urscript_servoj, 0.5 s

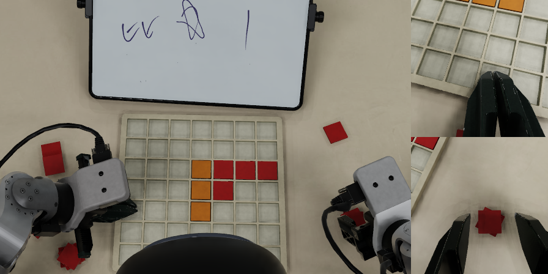R joints 2 -54 -14 -34 62 75 -4, 237 -212 29, 55 21 -81, 36 -93 0, 44. L joints -29 45 -29 -5 -11 28 -58, 260 79 14, 14 -70 -70, -98 -18 -1, 2. Camera -4 7 864, 39 -3 -92, -4 -100 2
servoj([0.0405, -0.9465, -0.2370, -0.5967, 1.0907, 1.3048, -0.0760]) # right
rq_move(118) # right
servoj([-0.5026, 0.7888, -0.5027, -0.0939, -0.1908, 0.4851, -1.0081]) # left
rq_move(248) # left

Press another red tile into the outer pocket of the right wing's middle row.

servoj([0.0584, -0.9446, -0.2256, -0.5944, 1.0968, 1.3015, -0.0847]) # right
rq_move(116) # right
servoj([-0.5019, 0.7869, -0.5100, -0.0935, -0.1921, 0.4993, -1.0118]) # left
